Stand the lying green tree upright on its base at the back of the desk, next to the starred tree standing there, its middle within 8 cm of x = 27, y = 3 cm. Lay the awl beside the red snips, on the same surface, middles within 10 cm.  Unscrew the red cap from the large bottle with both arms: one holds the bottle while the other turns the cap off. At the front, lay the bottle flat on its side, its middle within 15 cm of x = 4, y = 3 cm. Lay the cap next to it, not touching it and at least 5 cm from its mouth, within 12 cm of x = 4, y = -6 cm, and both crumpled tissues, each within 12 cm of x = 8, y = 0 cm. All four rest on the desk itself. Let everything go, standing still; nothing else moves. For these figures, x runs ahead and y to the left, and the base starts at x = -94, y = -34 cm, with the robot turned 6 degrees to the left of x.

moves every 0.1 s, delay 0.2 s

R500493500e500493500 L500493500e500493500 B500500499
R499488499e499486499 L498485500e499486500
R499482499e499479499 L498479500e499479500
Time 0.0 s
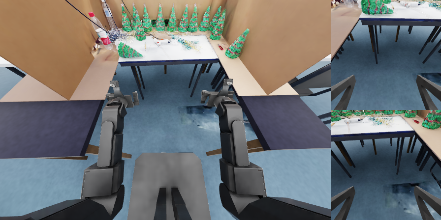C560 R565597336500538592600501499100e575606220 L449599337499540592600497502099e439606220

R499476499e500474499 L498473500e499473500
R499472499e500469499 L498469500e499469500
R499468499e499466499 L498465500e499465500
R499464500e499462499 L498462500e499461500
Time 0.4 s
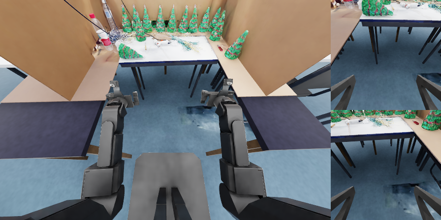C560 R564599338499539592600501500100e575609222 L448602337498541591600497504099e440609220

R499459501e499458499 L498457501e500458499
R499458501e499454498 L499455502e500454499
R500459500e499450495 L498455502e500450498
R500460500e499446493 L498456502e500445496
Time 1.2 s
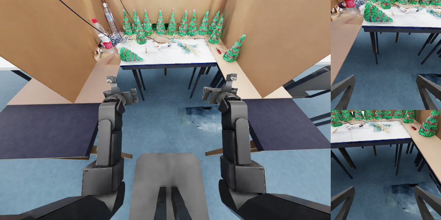C560 R566590342499539592600501501100e579606229 L449593339496542591600497506099e443606225

R498473500e496440484 L498470502e502439487
R498472500e496436483 L498469501e502436486
R498476499e496439484 L498473500e502439486
R498472499e496435483 L498468500e502435486
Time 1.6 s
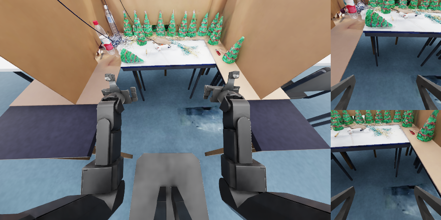C560 R567589338499538592600501500100e579607226 L450592336496540591600497506099e443607223

R498475499e496438483 L498472500e502438486
R498471499e496434483 L498467501e502434486
R498474499e496437483 L498471501e502437486
R498476500e496440483 L498473501e502440485
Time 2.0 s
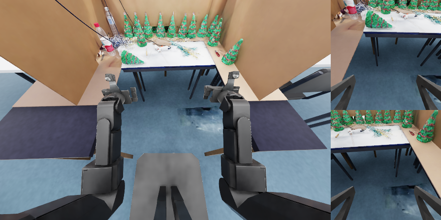C560 R563590335500539592600501500100e575609223 L446594333496541591600497505099e438609220

R498473500e496436483 L498469501e502436486
R498476499e496439483 L498473500e502439486
R498472499e496435483 L498468500e502435486
R498475499e496438483 L498472500e502438486
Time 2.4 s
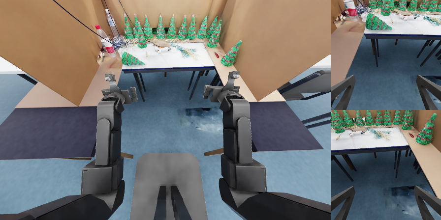C560 R565590334501538592600501499100e575608222 L448593334498540591600497504099e438608221

R498471499e496434483 L498467501e502434486
R498474499e496437483 L498471501e502437486
R498476500e496440483 L498473501e502440485
R498473500e496436483 L498470501e502436485
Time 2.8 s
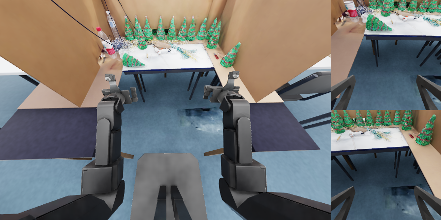C560 R567589335501539592600501498100e576607223 L450592335498541591600497503099e440607222

R498476499e496439483 L498473500e502439486
R498476499e496439483 L498473500e502439485
R498479499e496442483 L498476500e502442486
R498481499e496445484 L498478500e502445486
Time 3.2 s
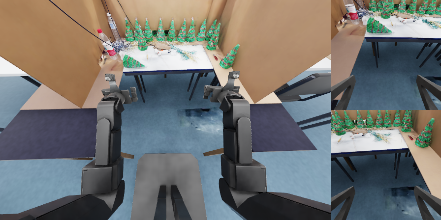C560 R563588338501538592600501499100e574607225 L446592337497540592600497504099e438607224

R498484499e496448484 L498482500e502448486
R499488498e496451484 L498486499e502451486
R499490498e496454485 L498486499e502454487
R499488498e496457487 L498486499e502457489
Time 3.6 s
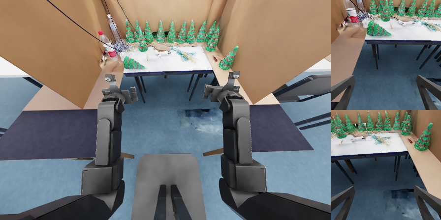C560 R563589336501536593600501498100e573608222 L446593336498539592600497503099e436608222

R498486499e496460489 L498485499e502460490
R499485499e497463491 L498484499e502463491
R499485500e497466492 L498484499e502466493
R499484500e497469494 L499483500e502469495
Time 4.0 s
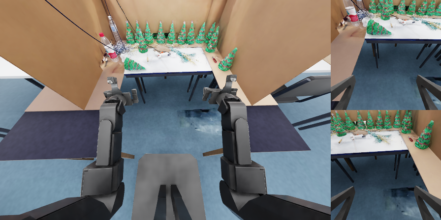C560 R563593338500538593600501500100e574607224 L446596337497540592600497504099e437607222

R499483500e497472495 L499484500e502472496
R499483499e497475496 L499484500e502475497
R499484499e498478497 L499483500e502478498
R500484500e499481499 L499483500e501481498
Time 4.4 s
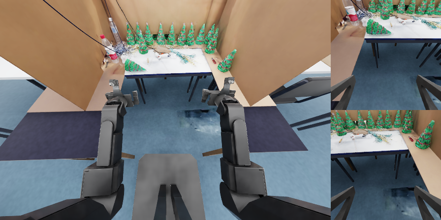C560 R565597336500538592600501500100e576608221 L449600336498540591600498503099e440608220

R500485501e499484500 L499485500e501484499
R500488501e499487500 L499488500e501487499
R500491501e499490500 L499491500e501490499
R499494501 L499494500
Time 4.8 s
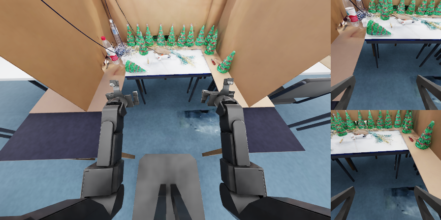C560 R563598339500539592600501500100e574609223 L446601339498541591600498503099e438609222

R500496501 L499496500
R500497501 L499497500
R500497501 L499498500
R500497501
R500497501
R500498501
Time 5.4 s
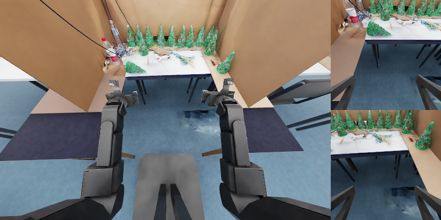C561 R564599333499539592600501500100e575609217 L447601332497540591600498504099e439609216

R500498501
hold
hold
B505500501
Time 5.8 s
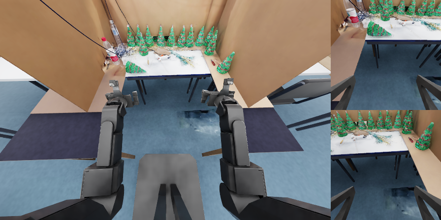C561 R564598333499538592600501500100e575609218 L447601332497540591600498504099e439609216

B510499502
B515498503
B519498503
B520497504
L501498501 B521497504
B521497504
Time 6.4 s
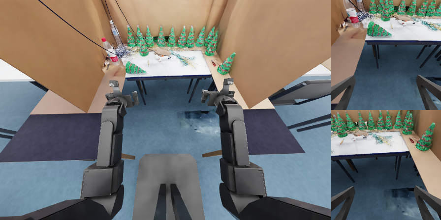C560 R563596338499538592600501500100e574607222 L446599337497540591600498504099e439607220

L501498501 B521497504
B520496504
B520496504
B520496504
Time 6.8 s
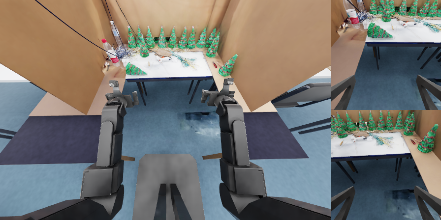C560 R564599333499538592600501500100e575610217 L447603331497540591600498504099e439610215

B520496503
B521497503
B521497504
B521497504
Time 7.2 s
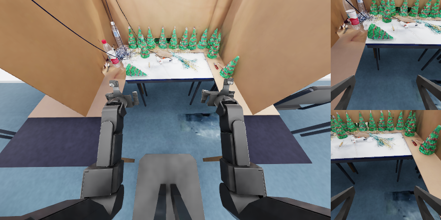C560 R561596339499538592600501500100e572607223 L444600337497540591600498504099e436607220

B521497504
B520496504
B520496504
B520496504
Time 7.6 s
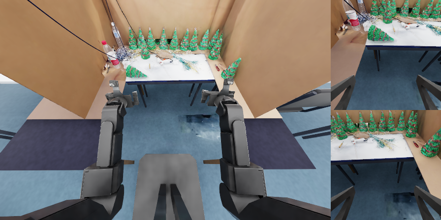C560 R562599336500538592600501499100e573610220 L445603336498540591600498503099e437610219

B520497504
B521497504
B521497504
B521497504
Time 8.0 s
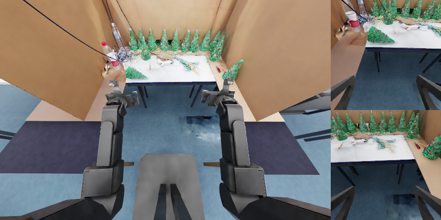C560 R562599338500538592600501499100e572610222 L445602337498540592600498503099e436610221

B521496504
B520496504
B520496504
B520496504
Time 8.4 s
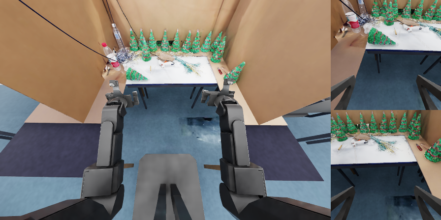C560 R562595337500538592600501499100e573605221 L446598337498540592600498503099e437605220

B520497504
B521497503
B521497504
B521496504
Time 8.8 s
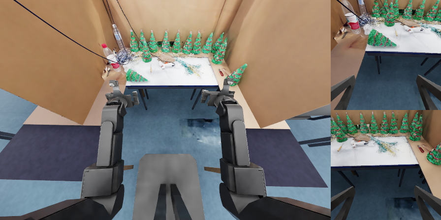C560 R561594339500538592600501500100e572605223 L445597338498540591600498504099e437605222

B521496504
B520496504
B520496504
B520497503
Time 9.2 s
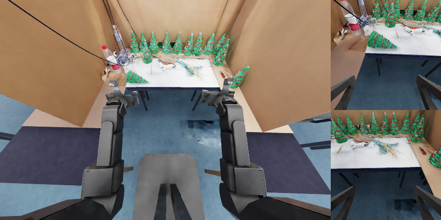C561 R568600334500538592600501500100e579611218 L451603333498540592600498504099e443611217

B520497504
B521497504
B521496504
B521496504
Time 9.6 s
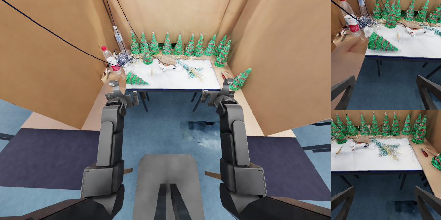C560 R564598339499538592600501501100e576609223 L447601337497540591600498504099e440609221

B521496504
B520496504
B520497504
B520497504
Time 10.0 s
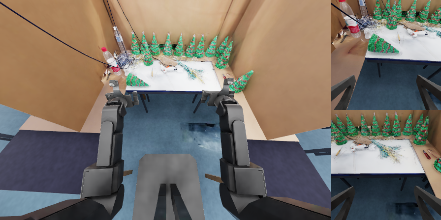C560 R563598338500538592600501500100e573609222 L446601337498540592600498504099e438608221

B520497503
B521497503
B521496504
B521496504
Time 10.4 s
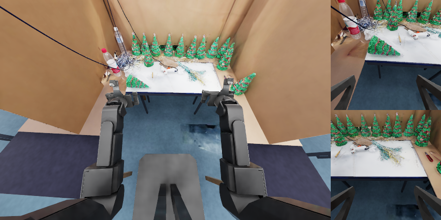C560 R563599336500538592600501500100e573610220 L446602335498540592600498504099e438610219

B521496504
B520496504
B520496504
B520497504
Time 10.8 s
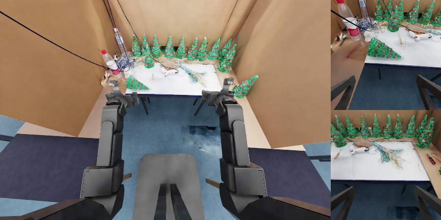C561 R564597338499538592600501501100e576608222 L447600336497540591600498505099e440608219

B520497504
B520497504
B521497504
B521496504
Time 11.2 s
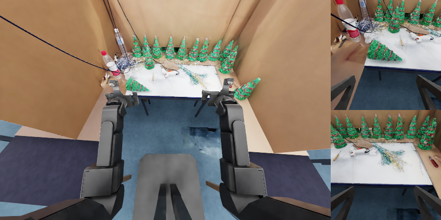C560 R561599341499538592600501501100e572609225 L444602339497540591600498504099e437609222

B521496504
B521496504
B520496504
B520497503
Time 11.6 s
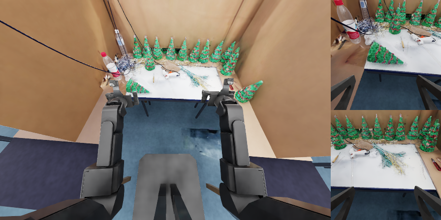C560 R565598340500538592600501500100e576609224 L448601339498540592600498504099e440609223

B520497504
B520497504
B521497504
B521496504
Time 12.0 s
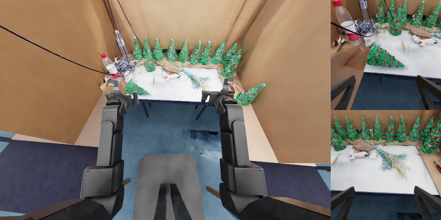C560 R563597337501538592600501499100e573608221 L447600338499540592600498502099e437608221

B521496504
B521496504
B520497504
B520497503
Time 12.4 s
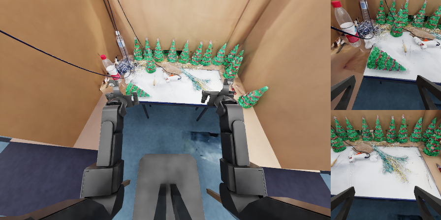C560 R561598341498538592600501502100e573608225 L444601338496540591600498505099e438608221

B520497504
B520497504
B521497504
B521497504
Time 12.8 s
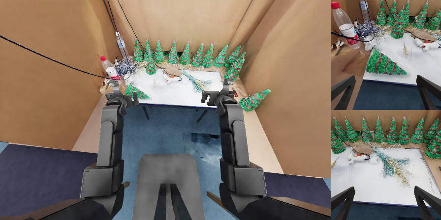C560 R562598338500538592600501499100e572609222 L446601339498540592600498503099e437609222

B521497504
B521497504
B520497504
B520497503
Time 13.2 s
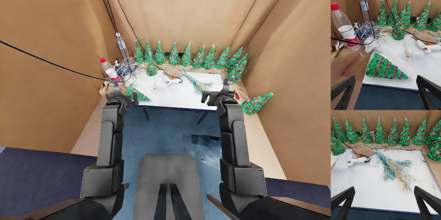C560 R564598338500538592600501500100e575609222 L447601338498540592600498504099e439609221

B520497503
B520497504
B521497504
B521497504
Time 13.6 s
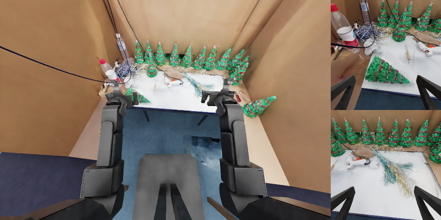C560 R565598338500538592600501499100e575609222 L448601338498540592600498503099e439609222

B521497504
B521497504
B520498504
B520498504
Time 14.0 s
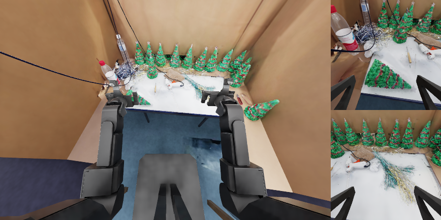C560 R564597338500538592600501500100e575608222 L447600337498540592600498504099e439608220

B520498504
B521498504
B521498504
B521498504
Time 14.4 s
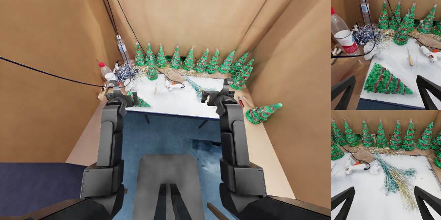C560 R563596340499538592600501501100e575607224 L446599338497540591600498505099e439607221

B521498504
B521498504
B521498503
B521499503
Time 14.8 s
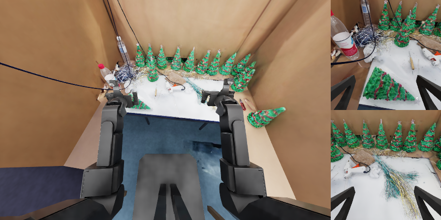C560 R563599335499538592600501500100e574610219 L446602334497540592600498504099e438610217

B521499504
B520499504
B520498504
B520498504
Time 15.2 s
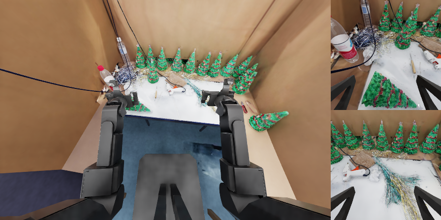C560 R565598337499538592600501501100e577609221 L448601336497540591600498504099e441609219

B520498504
B521498504
B521499504
B521499504
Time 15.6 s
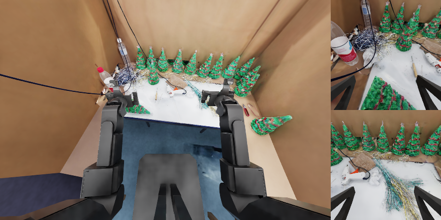C560 R565599339500538592600501500100e576609223 L449602339498540592600498503099e440609222

B521499504
B521498504
B521498504
B521498504
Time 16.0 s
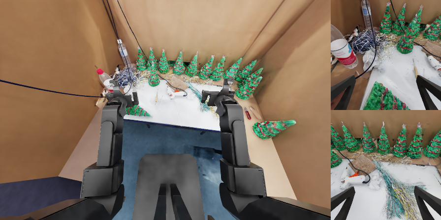C560 R568600340501538592600501499100e577611224 L451603341499540592600498502099e441611224

B521498503
B521498504
B521498504
B521499504
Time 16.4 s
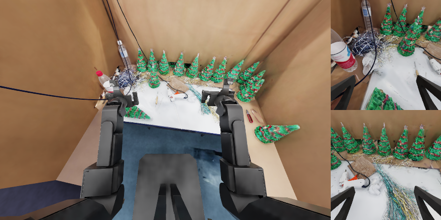C561 R563601336499538592600501500100e575611220 L446604335497540591600498504099e439611218

B520499504
B520499504
B520498504
B520498504
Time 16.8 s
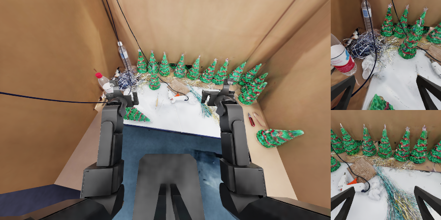C560 R563597335499538592600501500100e574608219 L446600334497540592600498504099e438608218

B521498503
B521498504
B521498504
B521498504
